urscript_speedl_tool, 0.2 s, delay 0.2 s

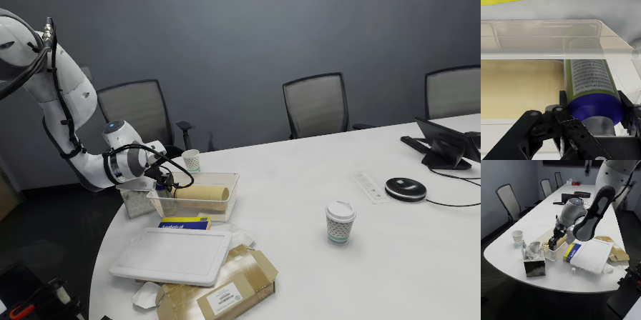R -357 527 843, 10 91 39, -97 0 25, 50. Camera 648, -5 46 89, 99 11 0

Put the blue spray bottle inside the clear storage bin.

speedl(in_tool([-0.002, -0.002, 0.000, -0.02, 0.00, -0.03]), a=5)
rq_move(57)
